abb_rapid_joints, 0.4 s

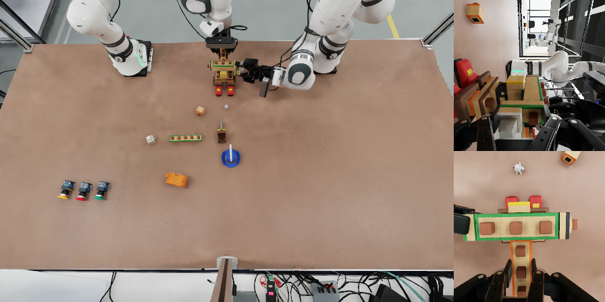R joints 76 6 6 -133 0 140 84, 65 -8 152, -1 2 -100, -2 -100 -2, 31. L joints -35 24 -11 -156 -119 96 91, 133 54 142, -25 -97 0, 1 -1 100, 63. Camera 826 28 928, -33 -2 -94, 0 100 -2
T_ROB_R: MoveAbsJ [75.9,5.8,6.4,-132.8,0.2,139.9,83.9], vmax, fine, tool0;
T_ROB_R: g_MoveTo 31.1;
T_ROB_L: MoveAbsJ [-34.6,23.6,-11.1,-155.7,-119.0,95.6,90.9], vmax, fine, tool0;
T_ROB_L: g_MoveTo 63.4;

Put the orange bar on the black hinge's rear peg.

T_ROB_R: MoveAbsJ [76.0,6.2,6.3,-132.8,-0.8,140.5,84.9], vmax, fine, tool0;
T_ROB_R: g_MoveTo 0.2;
T_ROB_L: g_MoveTo 23.1;
